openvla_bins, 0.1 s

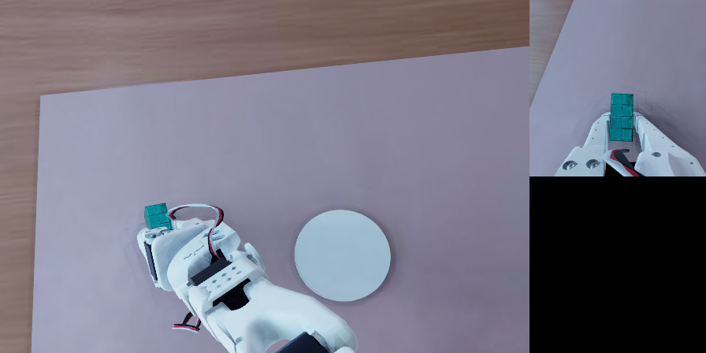R -99 52 669, -39 -18 91, 91 -21 35, 18. Camera 647, 0 -42 -91

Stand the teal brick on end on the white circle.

128 128 127 127 128 128 0
